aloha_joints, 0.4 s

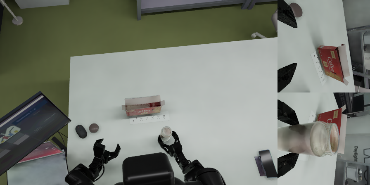R joints 21 -26 28 -84 -16 -19 -8, 348 -163 91, 87 30 -39, 33 -94 0, 70. L joints 31 51 -22 -123 35 13 17, 323 178 160, 73 -33 -60, -40 -91 1, 95. Camera 70 10 1468, 39 -2 -92, -10 -99 -2
[0.535, 0.890, -0.383, -2.140, 0.605, 0.227, 0.297, 1.00, 0.367, -0.459, 0.487, -1.469, -0.281, -0.326, -0.134, 0.74]

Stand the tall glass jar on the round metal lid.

[0.583, 0.991, -0.408, -2.209, 0.537, 0.183, 0.225, 1.00, 0.222, -0.401, 0.619, -1.451, -0.185, -0.229, -0.026, 0.31]
